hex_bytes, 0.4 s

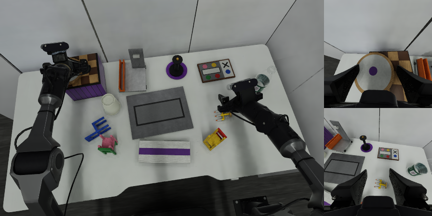R 238 684 320, -23 68 69, 94 -1 33, 58. L -362 705 452, -24 74 63, 97 14 21, 100. Camera 860, 0 93 37, 100 0 0

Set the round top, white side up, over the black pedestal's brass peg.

80080080080080080069590A6E181D813946654000
